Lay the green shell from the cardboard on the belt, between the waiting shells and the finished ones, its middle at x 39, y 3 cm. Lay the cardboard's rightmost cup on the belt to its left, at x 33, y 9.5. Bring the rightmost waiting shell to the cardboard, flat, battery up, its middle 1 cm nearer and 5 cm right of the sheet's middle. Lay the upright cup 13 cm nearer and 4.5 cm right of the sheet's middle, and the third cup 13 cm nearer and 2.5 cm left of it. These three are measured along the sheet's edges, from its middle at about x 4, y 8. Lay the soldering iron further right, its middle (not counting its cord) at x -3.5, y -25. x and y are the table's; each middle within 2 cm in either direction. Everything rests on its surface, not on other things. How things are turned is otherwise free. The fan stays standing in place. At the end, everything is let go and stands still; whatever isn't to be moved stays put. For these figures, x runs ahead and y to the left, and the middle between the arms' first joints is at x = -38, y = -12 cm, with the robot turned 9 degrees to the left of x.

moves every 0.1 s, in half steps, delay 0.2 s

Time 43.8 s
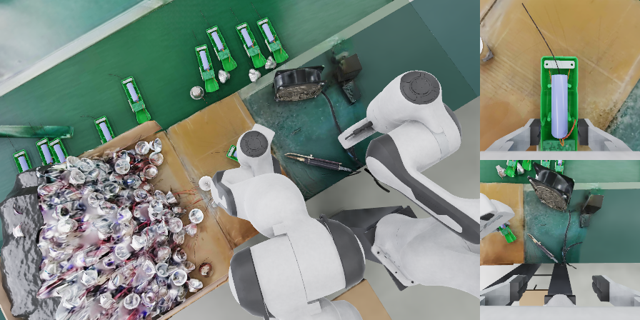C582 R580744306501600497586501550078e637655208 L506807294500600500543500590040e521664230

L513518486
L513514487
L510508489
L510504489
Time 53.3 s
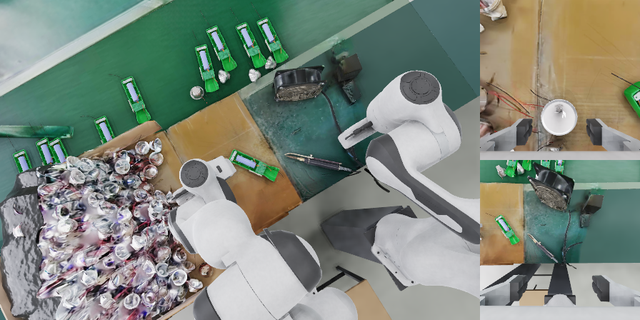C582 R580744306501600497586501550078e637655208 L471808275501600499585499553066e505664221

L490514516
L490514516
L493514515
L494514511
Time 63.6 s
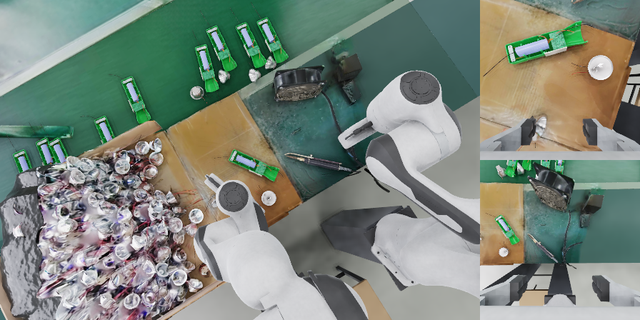C582 R580744306501600497586501550078e637655208 L490797262498600501574502433057e519653206

L466514505498516495500
L468516506498514495500
L466516505498514495500
L467514504498514495500
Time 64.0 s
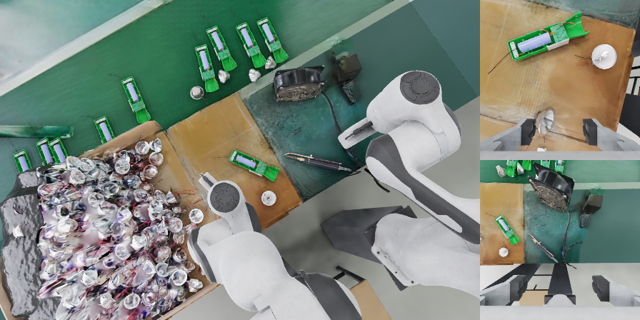C582 R580744306501600497586501550078e637655208 L487798262498600501570502429057e517654206

L467514504498514495500
L469514504497512497500
L475514504497510497500
L482512504498508495500
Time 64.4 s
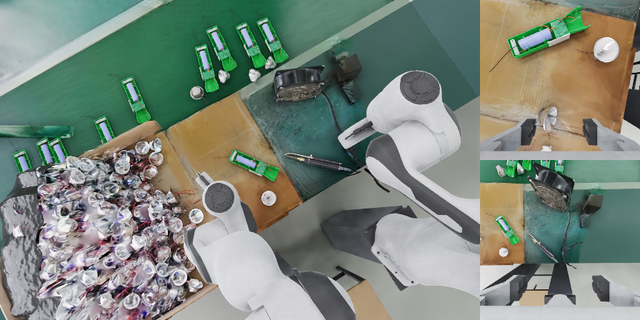C582 R580744306501600497586501550078e637655208 L484798262498600501567502426057e515654206

L485512506498506495500
L487512506498506495500
L487510506498506495500
L487510506498506495500
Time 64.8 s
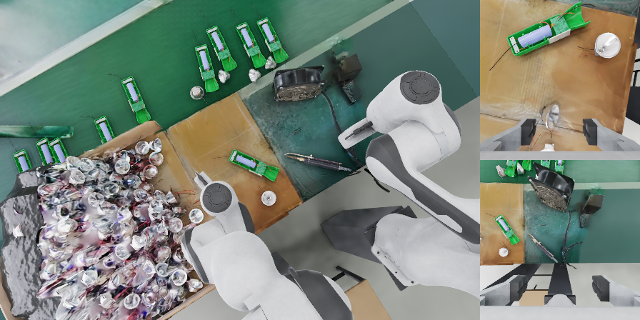C582 R580744306501600497586501550078e637655208 L483798262498600501566502425057e514654206

L489510507
L494508506
L501506504
L503502503
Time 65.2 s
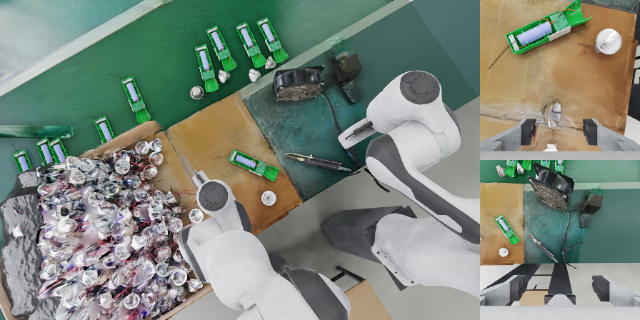C582 R580744306501600497586501550078e637655208 L481800262500600500564500423057e512655207

L504498501
L503496499
L501494498
L501494496
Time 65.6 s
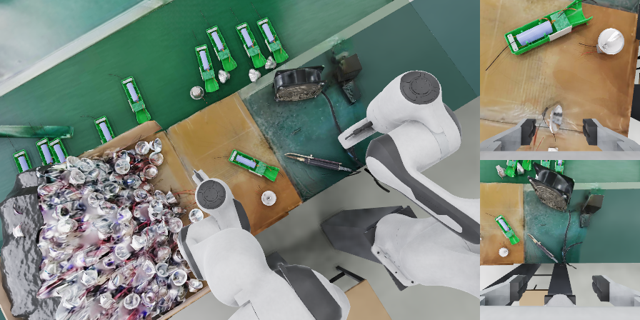C582 R580744306501600497586501550078e637655208 L481800263501600500564499423057e511656208

L501494496
L501494496
L501494496
L501494496
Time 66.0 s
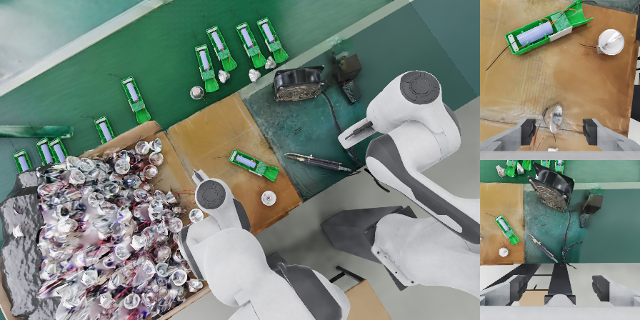C582 R580744306501600497586501550078e637655208 L481800263501600500564499424057e511656208

L501494496
L501496496
L501496496
L501498496
L503500497
L503500497
hold
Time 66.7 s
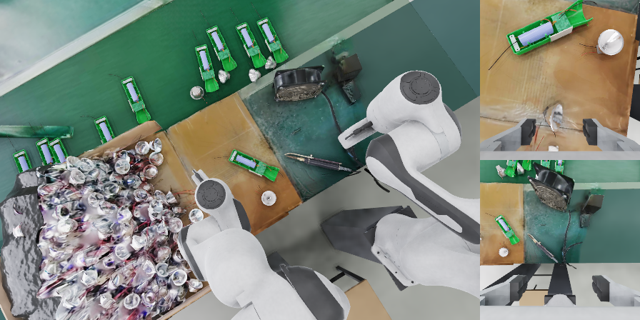C582 R580744306501600497586501550078e637655208 L481800263500600500564500423057e512655207

hold
hold
hold
hold
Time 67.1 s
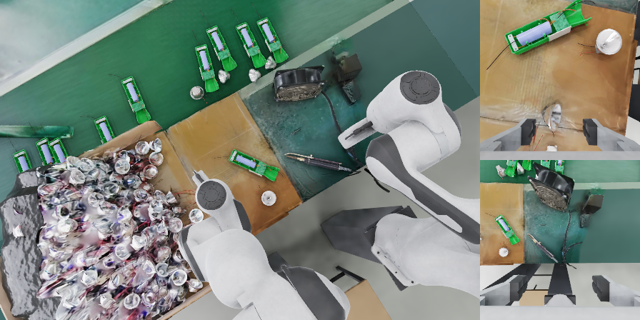C582 R580744306501600497586501550078e637655208 L481800262500600500564500423057e512655207

L487502506
L478504509
L471522511
L464540513500502500500
L470560513
L480578514
L490580518
L494576517
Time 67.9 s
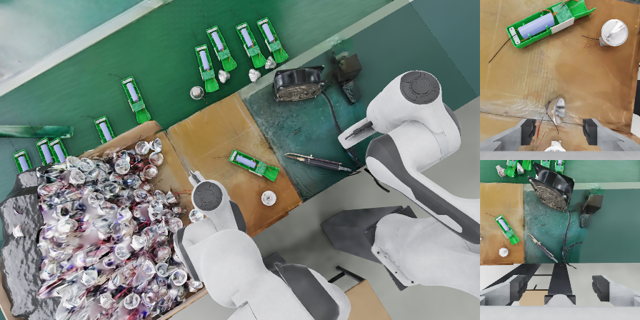C582 R580744306501600497586501550078e637655208 L478802262499600500563500422057e509657209

L494556519
L492540516
L490526516502498501495
L489520513501498503495
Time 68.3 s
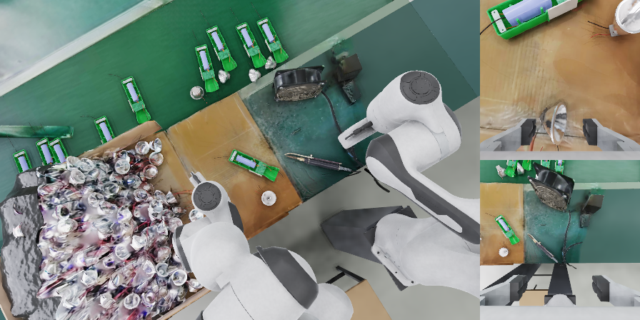C582 R580744306501600497586501550078e637655208 L478809262501600500563499422057e504661214

L490518511501498503493
L492518512500496500493
L494518511500496500495
L497516509500498500493
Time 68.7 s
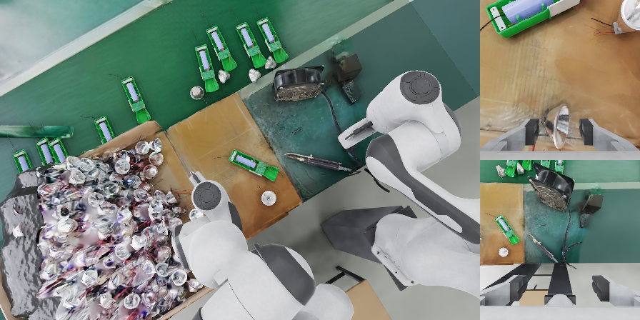C582 R580744306501600497586501550078e637655208 L477810263500600500563500422039e503662216

L499512504500500500493
L499506502500500500493
L500502500500500500493
L500500500500500500495
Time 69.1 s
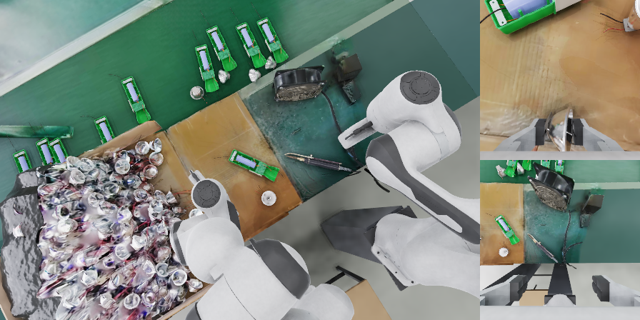C582 R580744306501600497586501550078e637655208 L477812264500600500563500423030e501663217

L500498500500500500493
L500498500500500500495
L500498500500500500495
L500482500500500500506
